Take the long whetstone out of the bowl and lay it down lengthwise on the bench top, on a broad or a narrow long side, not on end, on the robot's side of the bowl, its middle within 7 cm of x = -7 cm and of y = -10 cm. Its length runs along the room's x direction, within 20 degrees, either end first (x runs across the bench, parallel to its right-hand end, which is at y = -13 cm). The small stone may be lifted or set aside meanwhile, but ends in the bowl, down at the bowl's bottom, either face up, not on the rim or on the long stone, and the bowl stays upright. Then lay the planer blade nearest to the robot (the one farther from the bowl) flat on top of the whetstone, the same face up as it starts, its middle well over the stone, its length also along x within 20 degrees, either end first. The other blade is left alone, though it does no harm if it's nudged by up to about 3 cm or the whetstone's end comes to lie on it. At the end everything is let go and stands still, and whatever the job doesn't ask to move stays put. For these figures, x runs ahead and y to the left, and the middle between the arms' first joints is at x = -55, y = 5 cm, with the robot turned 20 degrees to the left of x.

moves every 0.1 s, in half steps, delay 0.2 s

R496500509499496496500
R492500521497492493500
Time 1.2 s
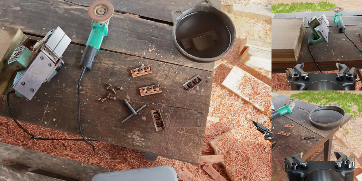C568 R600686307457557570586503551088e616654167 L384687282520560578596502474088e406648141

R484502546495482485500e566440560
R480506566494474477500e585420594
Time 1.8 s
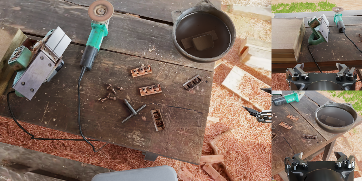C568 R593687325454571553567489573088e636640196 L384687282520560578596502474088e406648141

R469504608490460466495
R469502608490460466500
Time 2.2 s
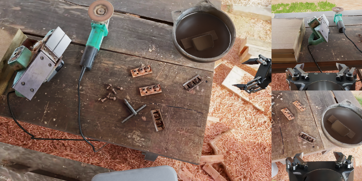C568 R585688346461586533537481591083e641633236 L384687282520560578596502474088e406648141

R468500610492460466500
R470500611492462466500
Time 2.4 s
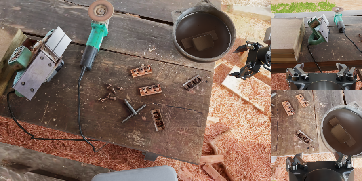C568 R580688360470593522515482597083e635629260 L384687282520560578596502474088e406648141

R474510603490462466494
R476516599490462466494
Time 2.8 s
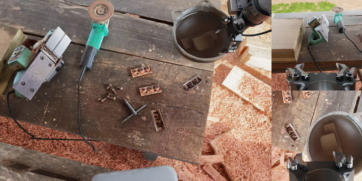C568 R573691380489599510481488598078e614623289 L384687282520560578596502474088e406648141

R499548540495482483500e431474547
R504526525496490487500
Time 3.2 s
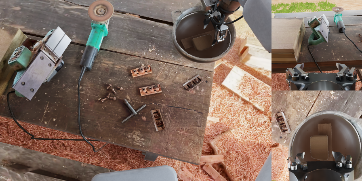C568 R572699388499600506469494595077e602620298 L384687282520560578596502474088e406648141

R504504499
R502502498
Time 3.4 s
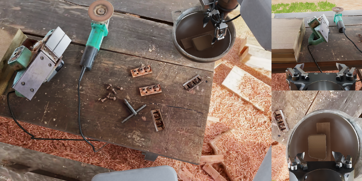C568 R572699388499600506468494595077e601619299 L384687282520560578596502474088e406648141

hold
hold
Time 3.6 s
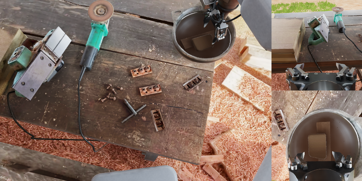C568 R572699388499600506469494595077e601620299 L384687282520560578596502474088e406648141

R498516498498498500500
R494528499494496499500
R490546500492496501500
R488556500492496501500e466504518
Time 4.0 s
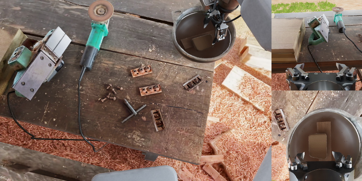C568 R571703388499600503467497594077e599621300 L384687282520560578596502474088e406648141

R496550499e478496512
R506532503
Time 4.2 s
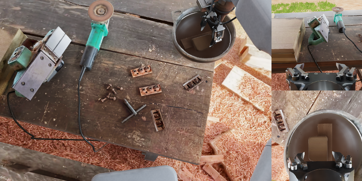C568 R569708388498600501466499594077e597622302 L384687282520560578596502474088e406648141

R503510505
R500504500
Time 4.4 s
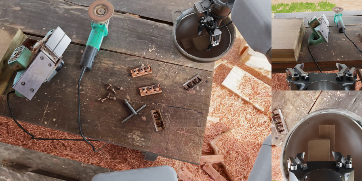C568 R570711388499600500466499594077e595622302 L384687282520560578596502474088e406648141

hold
hold
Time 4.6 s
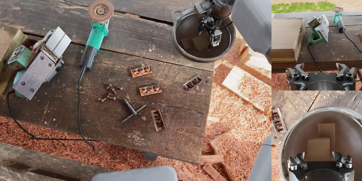C568 R570711388499600500466500594077e595622302 L384687282520560578596502474088e406648141

R498500500500500500468
R498500500500500500468
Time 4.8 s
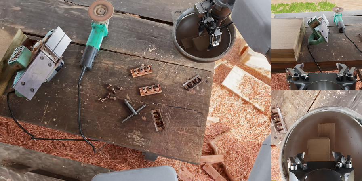C568 R570711388499600500466500594073e595622302 L384687282520560578596502474088e406648141

R498500500500500500478
R498500500500500500487
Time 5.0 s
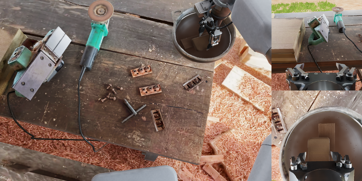C568 R570711388499600500466499594060e595622302 L384687282520560578596502474088e406648141

R498500500500500500487
R498500500500500500487
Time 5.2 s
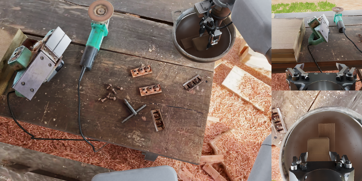C568 R570711388499600500466500594060e595622302 L384687282520560578596502474088e406648141

R498488502
R496476501502500500490
R493440503508500499490
R493412505510500500490e514436478
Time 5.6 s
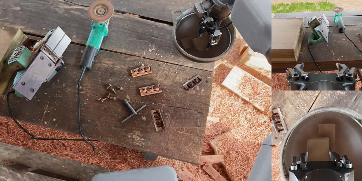C568 R570710388499600500466500594060e596621302 L384687282520560578596502474088e406648141

R462398508512500500490e497426483
R435400509513500498490
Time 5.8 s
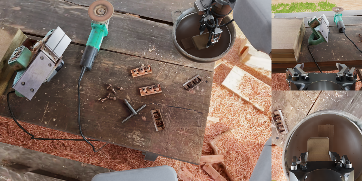C568 R568699388499600504467496594060e597614300 L384687282520560578596502474088e406648141

R395438506508498499490
R377472507504500503490
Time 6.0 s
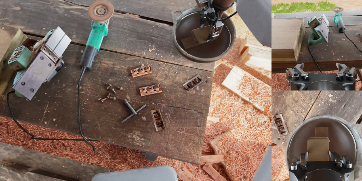C568 R560691389500600508467492594060e594609300 L384687282520560578596502474088e406648141

R369494507e418478528
R372498510e410480527
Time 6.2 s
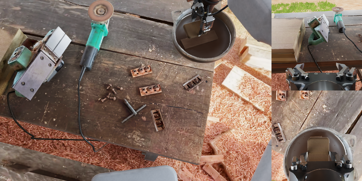C568 R550689389499600509467491594060e589607302 L384687282520560578596502474088e406648141

R384506514502504500490
R384514514
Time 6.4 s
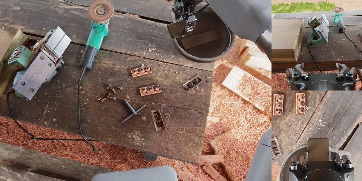C568 R536690389499600508466492594060e581606304 L384687282520560578596502474088e406648141

R422566506494502501490
R452602506490502500490
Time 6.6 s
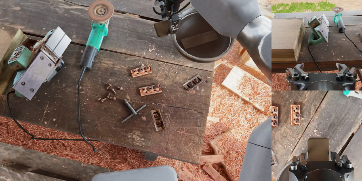C568 R522693390498600508467491594060e570608308 L384687282520560578596502474088e406648141

R489618504490502498490e449564522
R499608504492502499490e457560515
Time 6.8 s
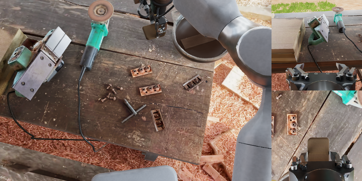C568 R518701390498600505468494594060e565612310 L384687282520560578596502474088e406648141

R509578506494502497490
R507560505
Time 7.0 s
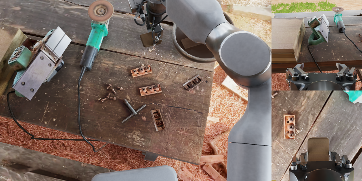C568 R518714390499600501468498595060e561620312 L384687282520560578596502474088e406648141

R503536507
R503528505
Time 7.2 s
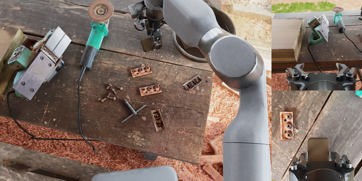C568 R518719390499600501468499595060e559622312 L384687282520560578596502474088e406648141

R503514505500500500518
R502504502500500500518
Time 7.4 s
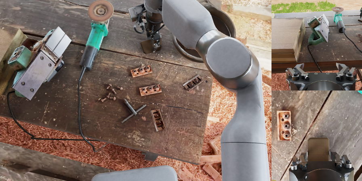C568 R518722390499600501468499595061e558625313 L384687282520560578596502474088e406648141

R504498503500500500514
hold
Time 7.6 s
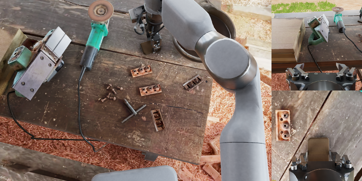C568 R518723390499600500468499595072e558625313 L384687282520560578596502474088e406648141

hold
hold
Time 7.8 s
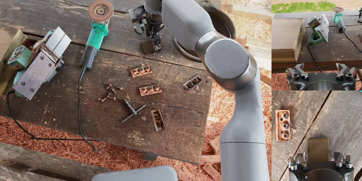C568 R518722391499600500468499595075e558625313 L384687282520560578596502474088e406648141

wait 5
R500488500
R500474500
R502436502504500501500
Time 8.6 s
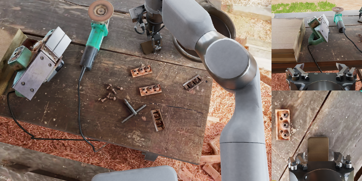C568 R518721390499600500468500595075e559624313 L384687282520560578596502474088e406648141

R504408503506498501500
R515382505510496502500
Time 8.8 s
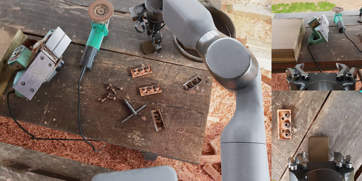C568 R519715391499600501468499595075e561620312 L384687282520560578596502474088e406648141

R524372504512496502500
R562394505510498502500
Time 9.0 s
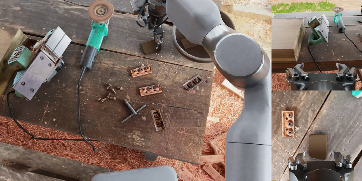C568 R521703391498600505467495594075e565612310 L384687282520560578596502474088e406648141

R593422504508498499500
R621466503502498498494e566462471
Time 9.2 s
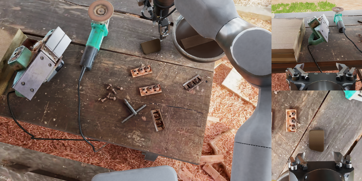C568 R529692392498600508466491594075e572607307 L384687282520560578596502474088e406648141

R625488504500498498494e555476475
R633510505499502496492
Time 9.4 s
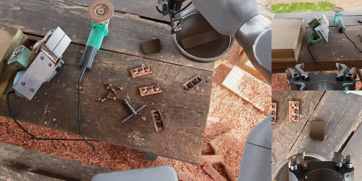C568 R541690392498600509465491593073e579604304 L384687282520560578596502474088e406648141

R633518507499502496495
R599546505496500499500
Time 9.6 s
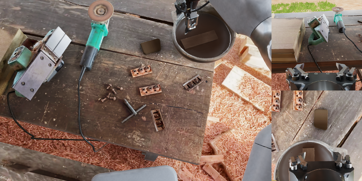C568 R551690393499600509465492593070e583603303 L384687282520560578596502474088e406648141

R569572502492502501500
R537566498492502501500e489530514
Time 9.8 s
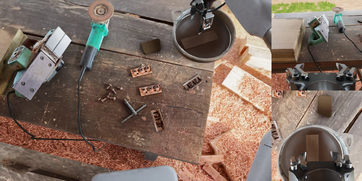C568 R564696394499600507465493593067e587607303 L384687282520560578596502474088e406648141

R520542502e486514510
R509514504
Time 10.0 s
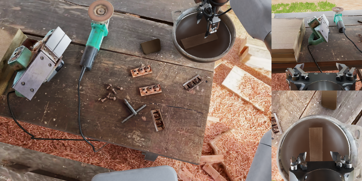C568 R567702393499600504466496594067e586609304 L384687282520560578596502474088e406648141

R504506501
hold
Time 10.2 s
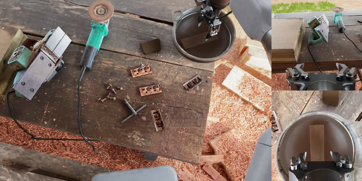C568 R568703394499600504466496594067e586610304 L384687282520560578596502474088e406648141

hold
hold
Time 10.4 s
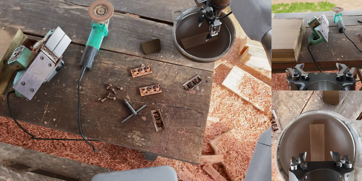C568 R568703394499600504466496594067e585610304 L384687282520560578596502474088e406648141

hold
R498516500496498501500
R496530499
R496548497493500503500
R496556499493500505500
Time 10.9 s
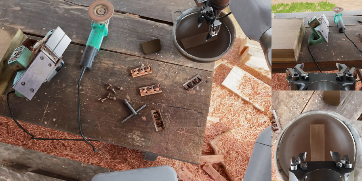C568 R568707393498600502465498594067e584613306 L384687282520560578596502474088e406648141

R500550500
R502534500
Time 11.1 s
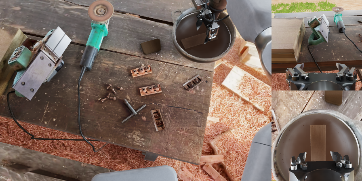C568 R567713393497600499465500594067e583617307 L384687282520560578596502474088e406648141

R499514504
R500504502e491496503
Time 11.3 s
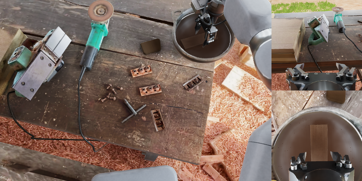C568 R567716393497600499465500594067e582619307 L384687282520560578596502474088e406648141

Re492492501
R502496502
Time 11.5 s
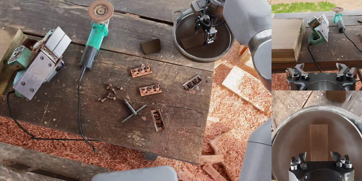C568 R567717393496600499465500594067e582619308 L384687282520560578596502474088e406648141

R500494502
R498496502
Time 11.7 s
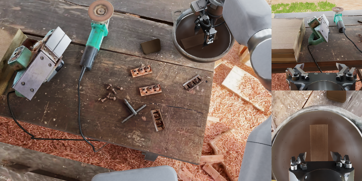C568 R567717393497600499465500594067e581618308 L384687282520560578596502474088e406648141

hold
hold
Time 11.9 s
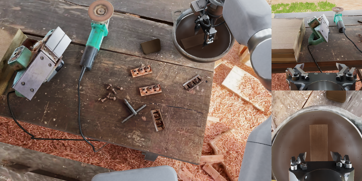C568 R567716393497600499465500594067e581618308 L384687282520560578596502474088e406648141

hold
R500498500500500500464
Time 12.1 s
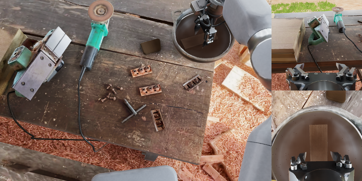C568 R567716393497600499465500594067e581618308 L384687282520560578596502474088e406648141

R500500500500500500464
R500500500500500500475
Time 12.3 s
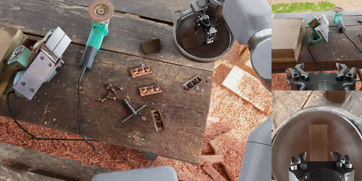C568 R567716393497600499465499594057e581618308 L384687282520560578596502474088e406648141

R500500500500500500487
R500500500500500500486
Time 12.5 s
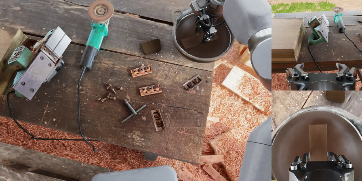C568 R567716394496600499465499594046e581618308 L384687282520560578596502474088e406648141

R500500498500500500486
R500488500
R500476500
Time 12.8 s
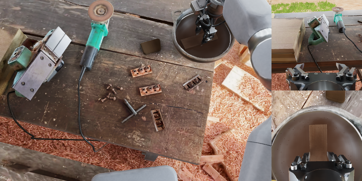C568 R567716393497600500465499594046e581618308 L384687282520560578596502474088e406648141

R500440502502500500490
R499410506506500499490
